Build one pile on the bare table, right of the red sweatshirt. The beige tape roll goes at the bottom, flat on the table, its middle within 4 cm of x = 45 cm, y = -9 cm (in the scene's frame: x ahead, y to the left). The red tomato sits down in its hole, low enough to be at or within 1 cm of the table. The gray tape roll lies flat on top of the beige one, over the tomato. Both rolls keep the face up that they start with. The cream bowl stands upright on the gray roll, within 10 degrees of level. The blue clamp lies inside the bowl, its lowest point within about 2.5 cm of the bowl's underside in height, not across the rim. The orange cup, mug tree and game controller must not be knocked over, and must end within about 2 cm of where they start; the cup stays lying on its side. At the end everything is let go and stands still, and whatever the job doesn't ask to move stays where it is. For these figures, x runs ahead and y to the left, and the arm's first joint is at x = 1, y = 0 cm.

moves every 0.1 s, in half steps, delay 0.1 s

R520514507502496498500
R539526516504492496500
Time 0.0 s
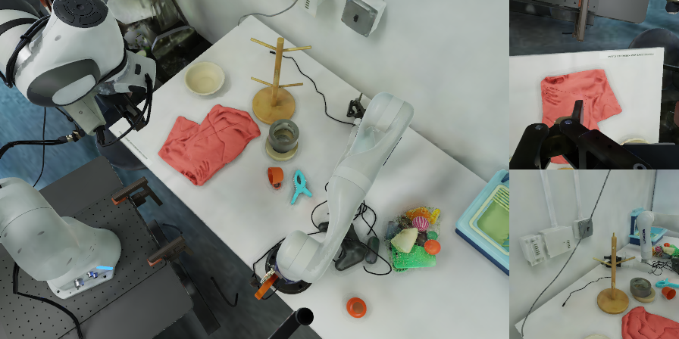C568 R426676353481598509432480571087e358603258

R574550528508486494494
R602570534511482491494
R623584539511478489490
R631590542511476487495
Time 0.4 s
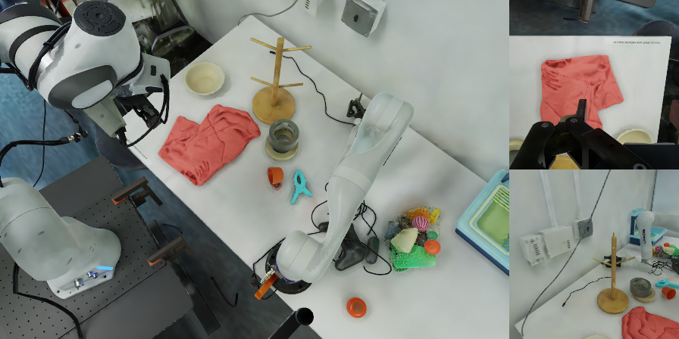C568 R435682357484598513427479566081e363600262

R631592544509476487490
R631590546509474487494
R633586550509474485489
R636582554511474485495
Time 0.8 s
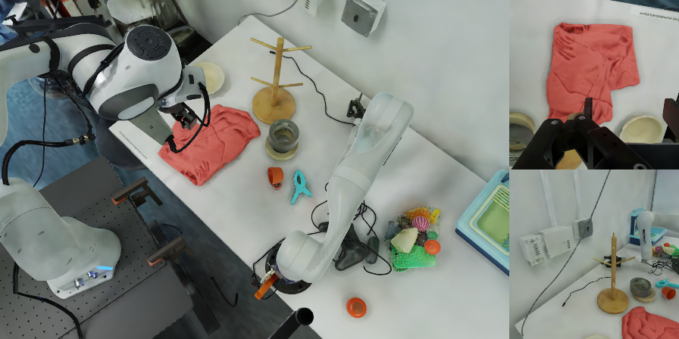C568 R453696362489598518419481556070e375595273

R636580558511474485490
R634582562511474487495
R634582564511476487489
R636584566511476487493
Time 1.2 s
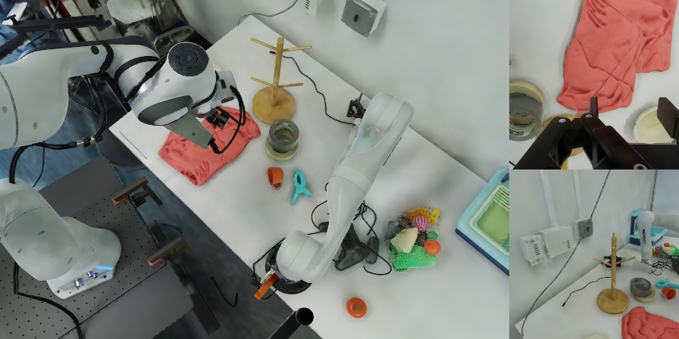C568 R472708368494597522412485545060e390594287

R638586566511476485493
R640588565511476483500
R642588565511476483500
R644588563511476483500
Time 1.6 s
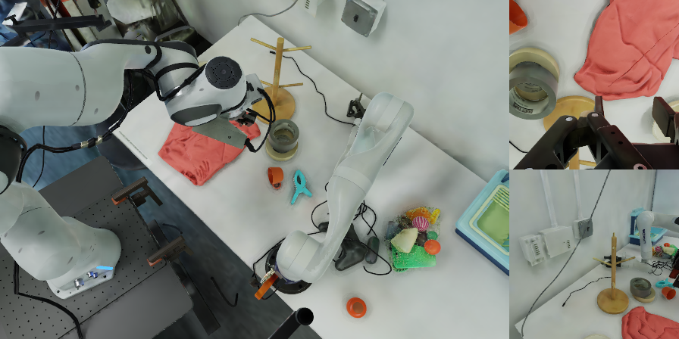C568 R492722376499596527406490532052e407599303

R644590559511476483500
R642592555511476481500
R617594549509480485500
R595594544507486488500
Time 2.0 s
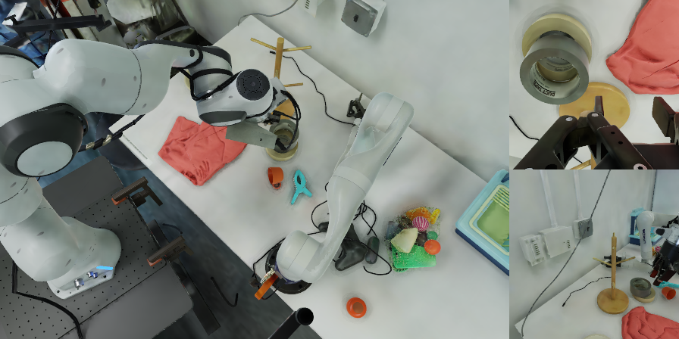C568 R508733382503595530402496522052e419607314

R564580534505492492500
R542564527506494496500
R527536520506496498500
R521514517506498498500
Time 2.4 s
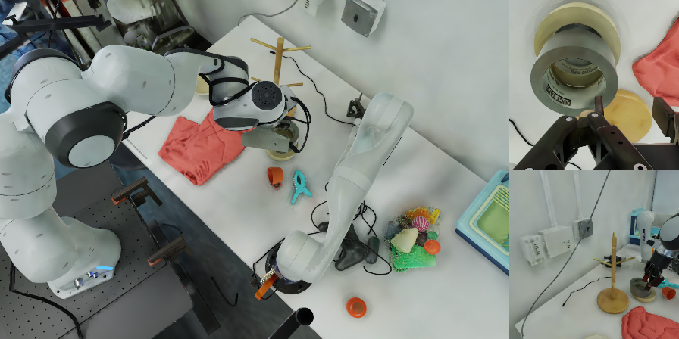C568 R515746385504595531402499517052e428616320

R519500513506500496500
R515494511506500496500
R511494511506500498500
R511496509506500498500
